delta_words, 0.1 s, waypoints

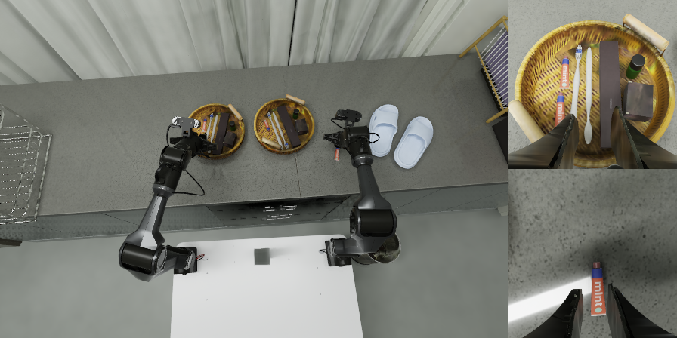R 292 930 431, 7 93 36, 98 0 -20, 16. L -210 841 418, 12 72 68, 98 0 -17, 21. Camera 1017, -3 94 33, 100 3 0

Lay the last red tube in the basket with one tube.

R right 7 down 13 away 1 tipnear 1 close 1 L right 0 tipaway 0 close 1
